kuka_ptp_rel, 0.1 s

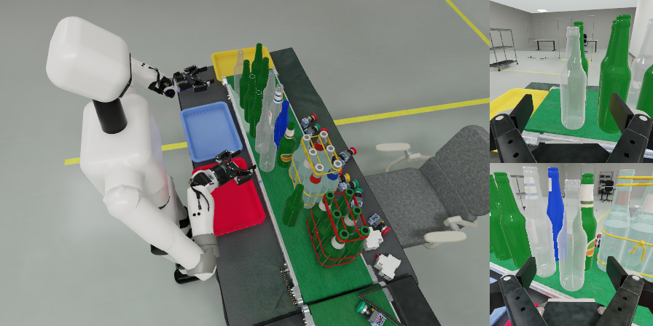R joints -32 -27 75 -124 64 56 28, 392 -17 225, 88 45 -17, 45 -89 0, 88. L joints 52 68 7 -120 -16 32 35, 333 472 230, 98 20 0, 20 -98 0, 88. Camera 227 -661 1215, 13 53 -84, 97 -23 0

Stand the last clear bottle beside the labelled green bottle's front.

END
